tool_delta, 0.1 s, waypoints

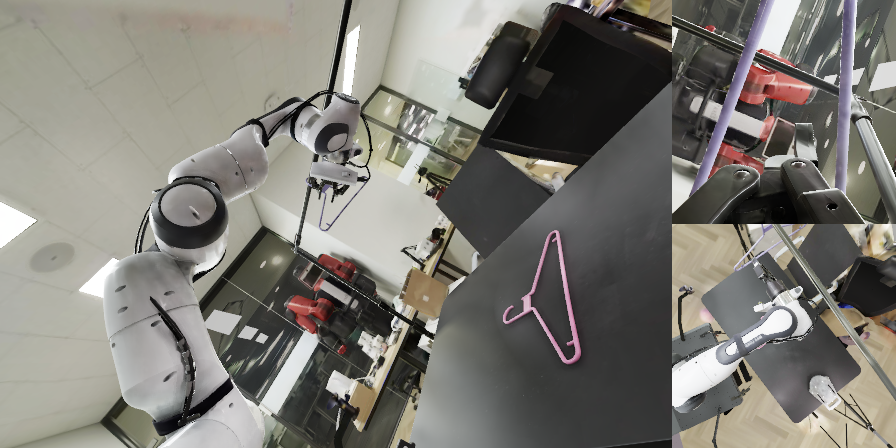R 341 -247 840, -41 4 91, -35 -93 -12, 38. Camera 378, 30 -19 93, 52 85 0

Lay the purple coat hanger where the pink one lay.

R491505497496499498500
